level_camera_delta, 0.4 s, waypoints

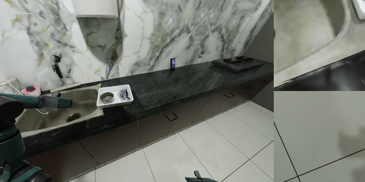R 405 875 110, 0 94 33, 100 0 -2, 86. L -389 362 345, 0 74 67, 100 0 0, 86. Base. Head 0 39. Camera 564, 0 62 79, 100 -1 0

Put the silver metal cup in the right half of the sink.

R500500500500500500500 L500500500 B519501478 E500500
